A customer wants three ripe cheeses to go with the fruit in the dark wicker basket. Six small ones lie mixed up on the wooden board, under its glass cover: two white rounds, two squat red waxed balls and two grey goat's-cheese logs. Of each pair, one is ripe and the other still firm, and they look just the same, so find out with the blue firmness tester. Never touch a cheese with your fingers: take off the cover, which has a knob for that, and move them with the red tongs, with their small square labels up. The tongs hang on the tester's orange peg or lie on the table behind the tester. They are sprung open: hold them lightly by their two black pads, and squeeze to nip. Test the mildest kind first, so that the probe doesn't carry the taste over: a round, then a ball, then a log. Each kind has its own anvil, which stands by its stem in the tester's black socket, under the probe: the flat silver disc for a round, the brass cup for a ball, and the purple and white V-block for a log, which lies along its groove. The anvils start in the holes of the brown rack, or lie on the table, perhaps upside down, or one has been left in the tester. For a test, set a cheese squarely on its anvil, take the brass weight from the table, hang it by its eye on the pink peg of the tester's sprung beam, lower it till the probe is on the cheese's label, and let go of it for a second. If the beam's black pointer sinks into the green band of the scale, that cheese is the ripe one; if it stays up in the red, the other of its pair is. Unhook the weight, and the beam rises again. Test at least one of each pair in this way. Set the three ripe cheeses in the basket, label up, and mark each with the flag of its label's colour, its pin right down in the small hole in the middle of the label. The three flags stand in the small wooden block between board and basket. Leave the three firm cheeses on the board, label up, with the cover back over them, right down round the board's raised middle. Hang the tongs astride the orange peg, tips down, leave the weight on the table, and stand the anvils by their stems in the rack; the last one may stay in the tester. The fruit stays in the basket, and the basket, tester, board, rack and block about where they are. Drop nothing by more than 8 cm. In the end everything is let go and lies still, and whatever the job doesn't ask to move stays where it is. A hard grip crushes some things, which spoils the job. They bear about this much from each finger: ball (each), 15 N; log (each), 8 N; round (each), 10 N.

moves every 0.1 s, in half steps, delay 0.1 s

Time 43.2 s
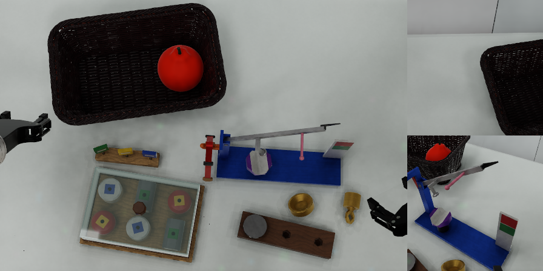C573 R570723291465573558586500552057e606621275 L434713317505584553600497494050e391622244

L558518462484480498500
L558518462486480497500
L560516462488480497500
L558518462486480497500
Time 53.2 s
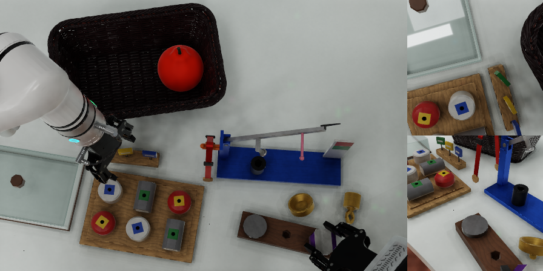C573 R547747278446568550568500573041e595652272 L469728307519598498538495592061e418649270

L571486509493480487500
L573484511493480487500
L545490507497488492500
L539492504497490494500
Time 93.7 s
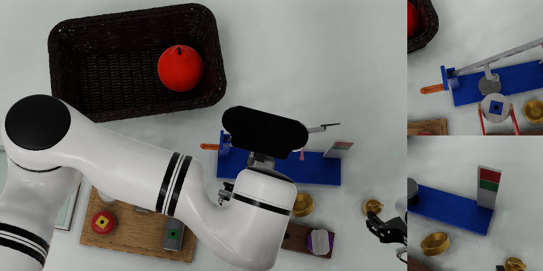C573 R573738286486586548596500528051e563637285 L518719289507597523596500473043e463634285

R484500506500496502500 L498470502500496500490
R467500513502490502500 L498440502500494500490
R457502516504488502500 L500426504502492500490
R473502509502492502500 L498452504
R467502511504490502500 L486462518500494500490
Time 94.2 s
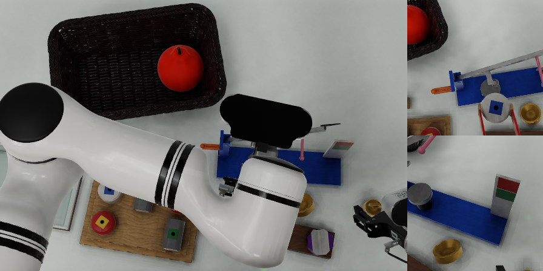C573 R568738289482585549594500533051e560636284 L518708289505597524598500478043e463629286

R451504517506486503500 L469456529500490500490
R457504512502488504500 L475464529500492500490
R459504514502488502500 L467484532500494500490
R444502522506484503500 L456494543500492500490
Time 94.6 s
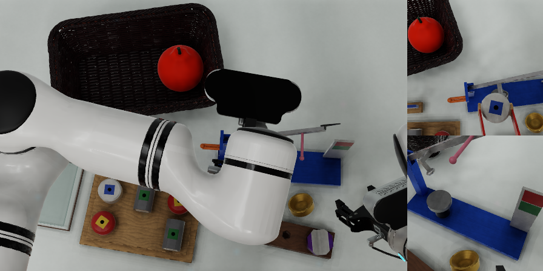C573 R560738292477583550591501541051e556635284 L513701294504597524598500482043e459624287

R434502523507480505500 L449498551500490500490
R436504523506480503500e484488498 L451500551500490500490
R436504523506482503500e486488499 L449502549500490500490
R440502526507484505500 L451502549500490498490
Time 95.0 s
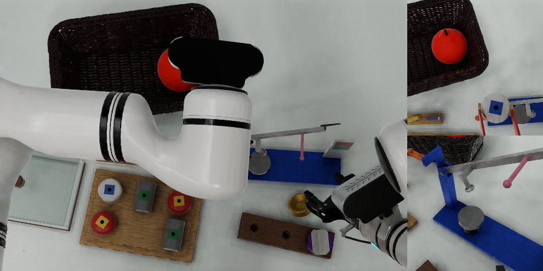C573 R547739297468580550585501553051e551633283 L503700304502597525599501488043e449624287

R438502524506482503500 L451500551500490498490
R436504521506480503500 L449500553500490500490
R434504523506480503500 L449502551500490500490
R436506521506482503500e496494500 L451502549498490498490e465510494
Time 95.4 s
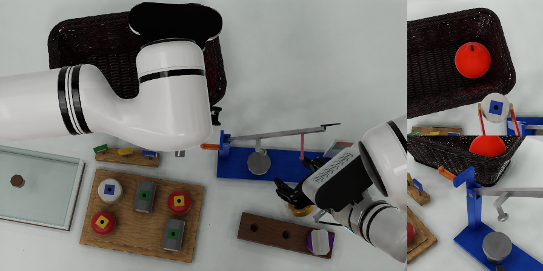C573 R534739303459576550577500564051e547632282 L493700315501597525600501493043e441624287

R444520524504488504500e504504502 L449502549498490498490e469510493
R461534530500496502500 L447502550500490500490
R474534519 L449500551502490500490
R483528508 L449500551502490500490
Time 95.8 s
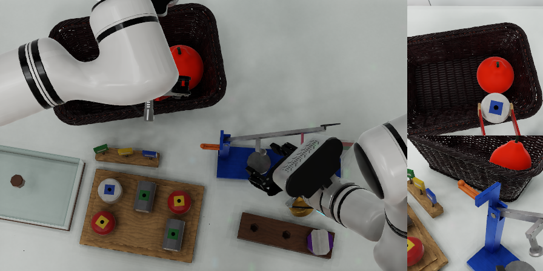C573 R524743310454574549572499569051e547632282 L483700325500597524600500499043e435624285

R492518503500500500460e517510504 L449502551500490500490
R498508496500500500460e521504506 L449502551500490500490
R504502498498502500461 L451502549500490498490
R504502498498500500461 L451504549500490498490
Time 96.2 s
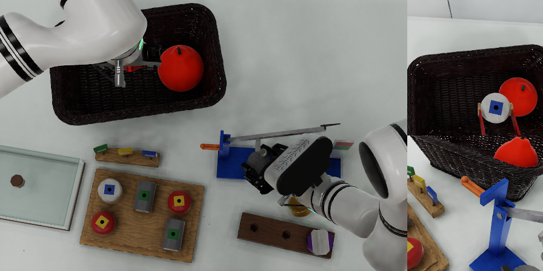C573 R522746311453574548572499570039e548634282 L473700335498597524600501505043e432624284

R502502498498500500461 L452518545500490500490
R502502498 L458530542500490500490
R500498500 L474552523500490500490
R500492500e513490507 L491566507500492500490
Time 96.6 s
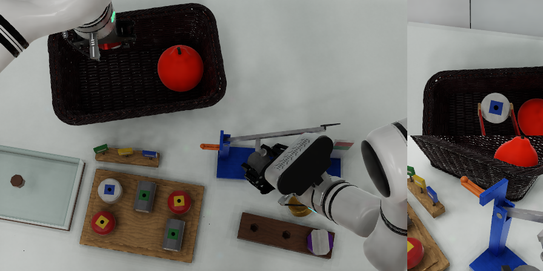C573 R522746310453574548571500570039e549633282 L464704344497597525599500512043e432626284

R500476496e513476509 L498574498
R499464492 L498574500
R497480466500492500490 L498574498
R493500448502486502490 L500574496e513552491
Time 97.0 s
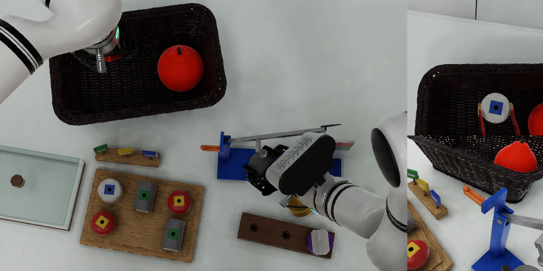C573 R522742308453575547571500570039e550630283 L463718345496597524599500514043e434633284

R493514436500484502490 L498574498e515552490
R491516433498484502490 L500574496
R494510460498490502490 L500544496
R494508464498492502490 L500532496
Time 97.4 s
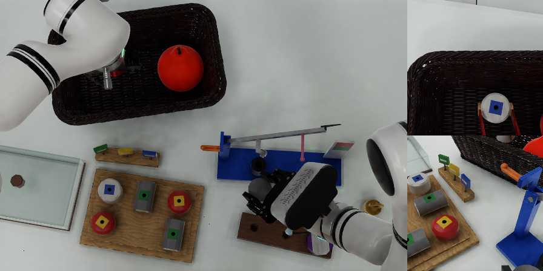C573 R521744297449575542563500577039e550635282 L463732345496597524599500514043e437642282

R494508462502492500490 L498532502
R491510455500490500490e520522500 L498534498
R493506475e527510505 L500520498
R501502486498498502490 L498510498500498500508
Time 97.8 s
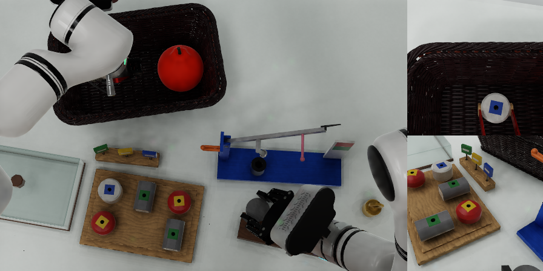C573 R520745289446575539558499581039e552639282 L463737345496597524599500514043e439644282

R498502484 L498506500
R496502482500496502490 L498504500
R494504482 L498502500
R495502486500496502490e520508502 L498502500
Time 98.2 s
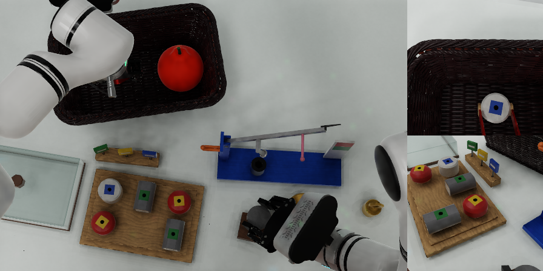C573 R521746286446575538557500582039e554640282 L463738345496597524599500515044e439645281

R495502486e522506504
R499502492500498502490
R497502490 L500502500
R497500494 L500502500
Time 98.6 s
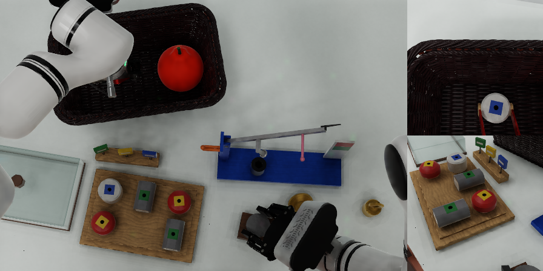C573 R520747283444575537555500583039e557642282 L463738345496597524599500515044e439645281

R496498496
R496498498e510498503
R496498500e510498503
hold
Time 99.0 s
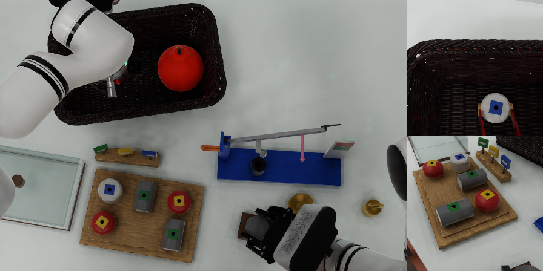C573 R520747283444574536555500584039e557643282 L463738345496597524599500515044e439645281

hold
R496498500
hold
hold
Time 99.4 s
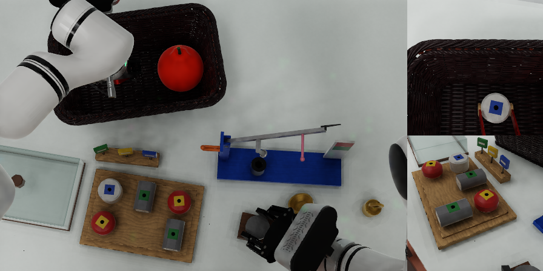C573 R520747283444574537555500584039e558643282 L463738345496597524599500515044e439645281

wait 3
R500502502 L500500500500500500509
R500504504
R500512502
R500518500
R502520496
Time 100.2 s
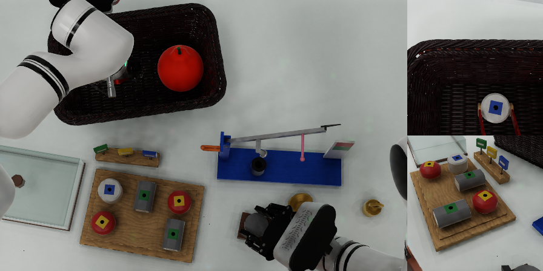C573 R520748284444574537555500584039e559643282 L463738345496597524599500515044e439645281

R501520494e520512498
R502514496500498498517e518506500
R504506500498500498517
R502502500500500500515
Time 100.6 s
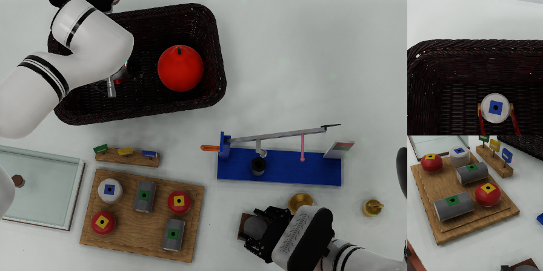C573 R520751283444574536554500584046e561646281 L463738345496597524599500515044e439645281

hold
hold
hold
hold
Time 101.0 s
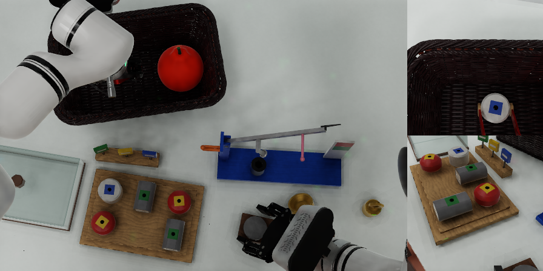C573 R520751283444574537554500584055e561645282 L463738345496597524599500515044e439645281

R517480490498500498500
R534458480
R544460500491510489500
R546472513482518480500
R539478526479518476500
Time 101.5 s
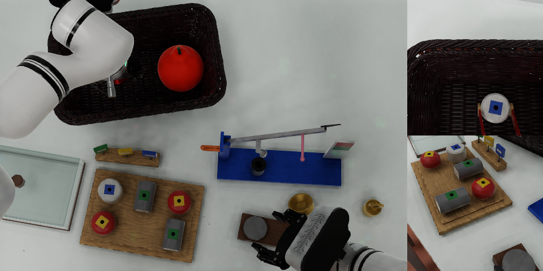C573 R527746280450580533558503581055e561638284 L463738345496597524599500515044e439645281

R537484528479518474500
R535486529481518474500
R535486525479518474500
R530486523482516478500
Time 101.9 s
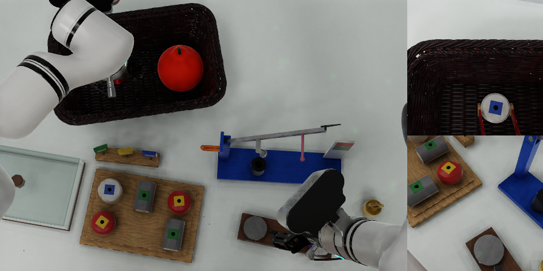C573 R535743283470592524569504572055e554619285 L463738345496597524599500515044e439645281

R525486524486514481500
R520490518486510485500
R509494513493506493500
R509494509495506494500e481486490
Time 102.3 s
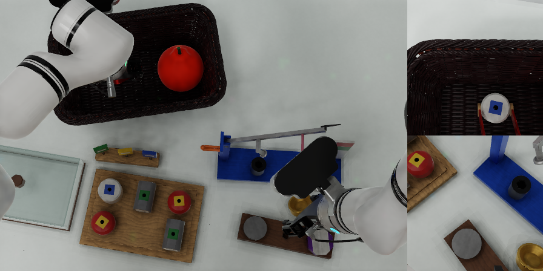C573 R540742287484597516576502565055e551608282 L463738345496597524599500515044e439645281

R511496505493506493500e481486490
R509496507493500491500
R509496505493506493500
R509494509493506493500
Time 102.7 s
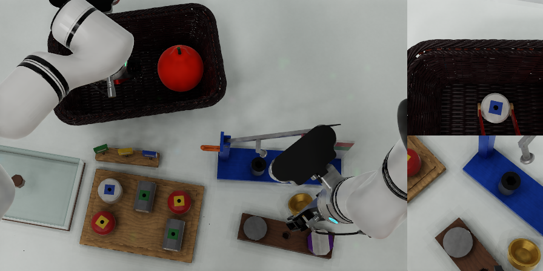C573 R542741288490599511579501562055e549605281 L463738345496597524599500515044e439645281

R509496507493506493500
R507496507498504496500
hold
hold
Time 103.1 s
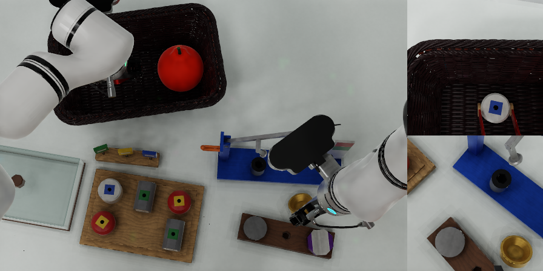C573 R544740289494600508580500560055e549605281 L463738345496597524599500515044e439645281

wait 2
R491522513 L500474500
R484544524 L500446500
R487550513 L498428504
R496546498 L500424504
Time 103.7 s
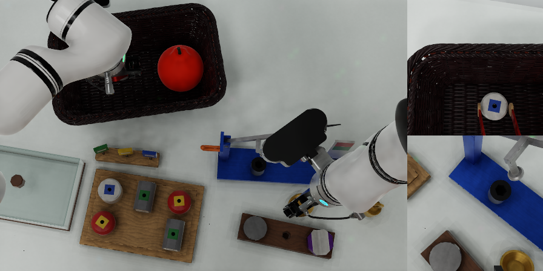C573 R542745293494599509580500559055e549609282 L463732344496597524599500515044e437642282

R498542498 L500424504
R500528498 L500448504
R500524496 L510460481500502500490
R500526498 L521462454
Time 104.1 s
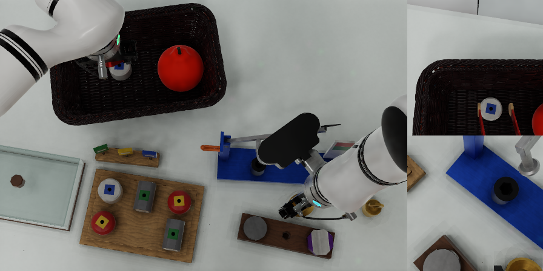C573 R541752294494599508581500559055e549616283 L464720344496597524599500515043e434636283

R502518496 L513474469500504500486
R502508496498502498483 L510488465498504500489
R500502498498502498483 L519490446498502500491e483514490
R498502498500500500490 L526488437498506500509e485516489
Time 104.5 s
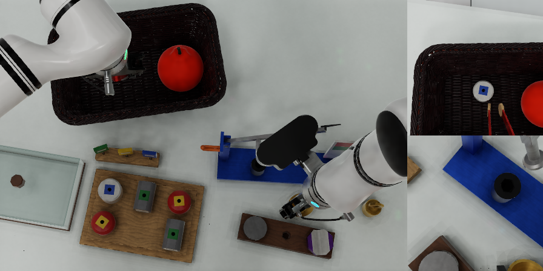C573 R541755294495600508581500559046e548619283 L468715335497597523599500513036e430635282

L522490437498506500509
L524492437498504500506
L522492437498504500500
R500470498500500500460 L522498441
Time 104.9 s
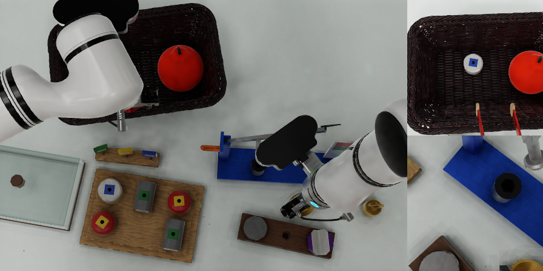C573 R541755294495600508581500559043e548618283 L473713322498598522600500510046e428637281

R500440498 L522506443498504500500
R499446510 L516506460
R497474510 L516510458498506500500
R500494502 L521516446
